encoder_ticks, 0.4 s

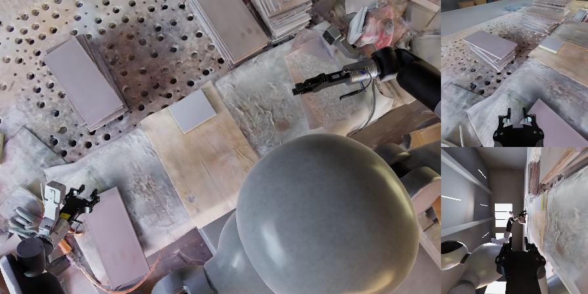R joints -36 69 8 -92 99 56 66, 288 -257 205, 25 97 0, 1 0 -100, 34. L joints 29 67 -15 -89 -30 12 -54, 357 419 68, 45 -50 -74, -74 -67 0, 34. Camera 134 84 1100, 13 -8 -99, -50 -87 0
1635,2838,2134,1006,3170,2690,2796,34,2383,2807,1879,1037,1702,2181,1433,34

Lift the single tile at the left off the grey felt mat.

1635,2838,2134,1006,3170,2690,2796,34,2397,2816,1843,1018,1693,2210,1417,34
